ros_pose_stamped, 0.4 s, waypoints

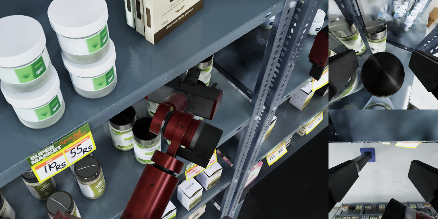R 290 -435 113, 0 -2 -100, 1 -100 2, 78. L 441 -126 128, 41 -70 -58, -86 -50 0, 78. Camera 5 318 888, 46 -36 -81, -62 -78 0
right_pose: {position: {x: 0.2899, y: -0.4352, z: 0.1130}, orientation: {x: 1.000, y: 0.003, z: -0.002, w: 0.009}}
right_gripper: {position: 0.0777}
left_pose: {position: {x: 0.4407, y: -0.1255, z: 0.1281}, orientation: {x: 0.770, y: -0.444, z: 0.398, w: 0.228}}
left_gripper: {position: 0.0780}

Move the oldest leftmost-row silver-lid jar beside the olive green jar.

right_gripper: {position: 0.0770}
left_pose: {position: {x: 0.4428, y: -0.1290, z: 0.1442}, orientation: {x: 0.768, y: -0.442, z: 0.401, w: 0.231}}
